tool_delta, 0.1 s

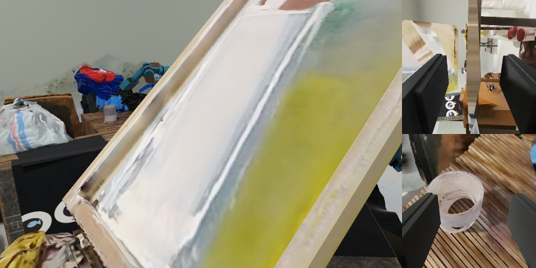R -587 602 2485, -72 69 12, 29 14 95, 46. L 618 662 1404, -89 0 -45, 0 100 0, 37. Camera 1394, 0 34 94, 100 0 0

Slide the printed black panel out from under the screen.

R499497501501499499501 L500500514500500500499
